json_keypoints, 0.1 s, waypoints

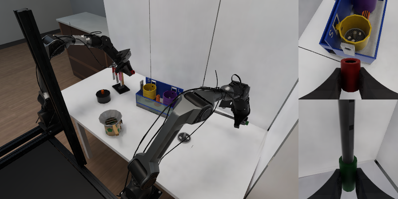R 518 -492 128, 34 -24 -91, 94 10 33, 20. L 426 136 199, 30 -55 -78, -92 -38 -9, 23. Camera -252 -534 764, 61 48 -63, 62 -78 0
{"right": {"points": [477.0, -462.8, 237.4, 499.3, -493.9, 122.0, 536.5, -490.1, 134.9]}, "left": {"points": [390.0, 202.8, 292.8, 406.0, 128.2, 197.6, 446.0, 144.7, 201.3]}}

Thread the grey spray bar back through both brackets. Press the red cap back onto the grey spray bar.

{"right": {"points": [479.1, -451.6, 249.6, 514.8, -481.4, 138.5, 533.4, -479.2, 145.7]}, "left": {"points": [406.1, 208.6, 273.0, 460.8, 117.8, 215.8, 477.0, 129.6, 216.2]}}
